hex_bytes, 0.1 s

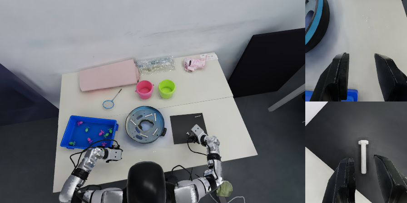R 223 1025 269, -46 79 42, 69 2 72, 29. L -188 952 145, 60 79 8, -8 16 -98, 31. Camera 1061, -1 90 44, 100 2 0

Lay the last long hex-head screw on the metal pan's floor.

800800800800800800A318008008008008008009CA
